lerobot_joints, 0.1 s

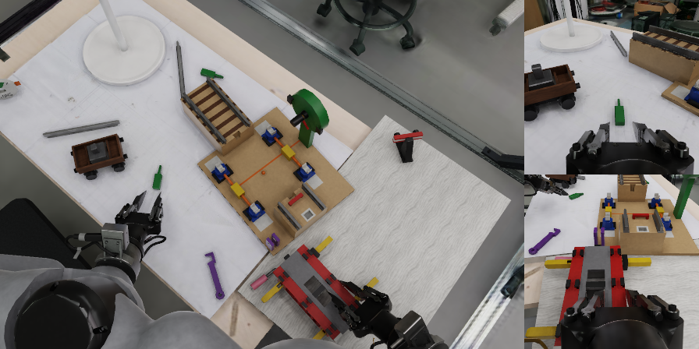R joints -72 62 14 118 -14 -27 -67, 294 13 53, 11 76 -64, 99 -15 0, 30. L joints 133 -31 -27 -129 -56 -29 -57, 203 444 32, 68 46 -57, 56 -83 0, 32. Camera 91 35 1016, 29 24 -93, 64 -77 0
{"right_j1.pos": -71.9, "right_j2.pos": 62.3, "right_j3.pos": 14.1, "right_j4.pos": 118.5, "right_j5.pos": -14.0, "right_j6.pos": -27.0, "right_j7.pos": -66.8, "right_grip.pos": 34, "left_j1.pos": 133.5, "left_j2.pos": -31.4, "left_j3.pos": -26.9, "left_j4.pos": -128.5, "left_j5.pos": -55.9, "left_j6.pos": -29.3, "left_j7.pos": -57.0, "left_grip.pos": 36}

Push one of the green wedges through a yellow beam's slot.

{"right_j1.pos": -71.9, "right_j2.pos": 62.3, "right_j3.pos": 14.1, "right_j4.pos": 118.5, "right_j5.pos": -14.0, "right_j6.pos": -27.0, "right_j7.pos": -66.8, "right_grip.pos": 22, "left_j1.pos": 130.2, "left_j2.pos": -31.6, "left_j3.pos": -25.6, "left_j4.pos": -126.3, "left_j5.pos": -57.4, "left_j6.pos": -28.5, "left_j7.pos": -56.0, "left_grip.pos": 37}
